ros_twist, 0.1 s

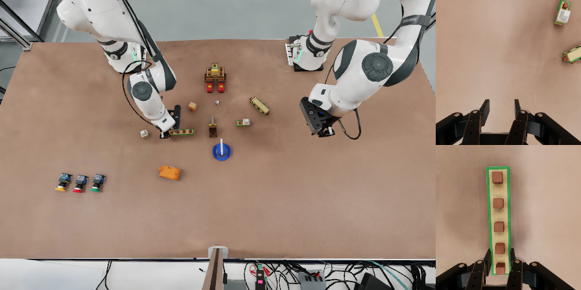R 433 -244 13, 2 0 -100, 100 2 2, 31. L 500 388 203, -1 0 -100, -96 -26 1, 43. Camera 826 28 928, -33 -2 -94, 0 100 -2

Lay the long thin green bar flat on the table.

right_twist: {linear: {x: 0.000, y: 0.000, z: 0.000}, angular: {x: 0.00, y: 0.00, z: 0.00}}
right_gripper: {position: 0.045}
left_twist: {linear: {x: -0.090, y: -0.063, z: -0.049}, angular: {x: -0.01, y: 0.01, z: -0.41}}
left_gripper: {position: 0.065}
